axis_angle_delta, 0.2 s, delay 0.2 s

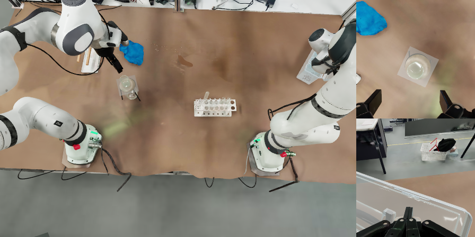R 424 -939 151, -13 -81 -57, -99 15 1, 0. L 280 295 311, 3 -4 -100, -74 -68 0, 88. Camera -227 -6 1080, 32 0 -95, 4 -100 2

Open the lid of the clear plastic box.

right position: 0.4 2.1 3.0; rotation: -0.17 -0.93 0.33 0.2; gripper: 3.0
left position: 0.0 -0.3 -3.8; rotation: -0.81 -0.41 -0.42 0.6; gripper: 7.6
